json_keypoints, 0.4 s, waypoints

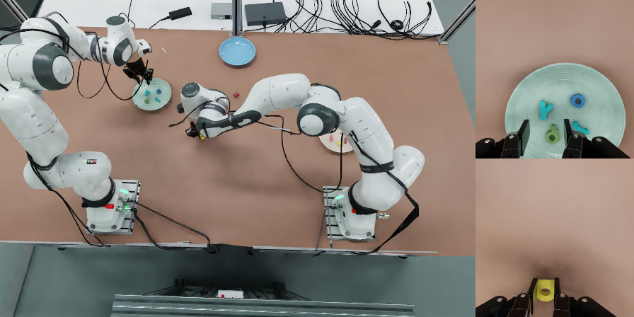R 306 155 24, 0 0 -100, 49 -87 -1, 23. L 556 449 91, -1 0 -100, -10 -99 0, 44. Camera -290 -19 1198, 38 0 -93, 2 -100 1
{"right": {"points": [306.2, 154.4, 143.8, 295.3, 173.6, 23.9, 316.0, 136.3, 23.7]}, "left": {"points": [557.7, 449.2, 210.7, 553.1, 417.0, 90.8, 559.7, 481.1, 90.7]}}

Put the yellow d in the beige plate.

{"right": {"points": [315.9, 36.8, 196.1, 309.0, 44.4, 76.1, 321.7, 28.9, 76.0]}, "left": {"points": [558.8, 452.8, 262.6, 553.3, 398.7, 142.5, 564.1, 507.2, 142.7]}}
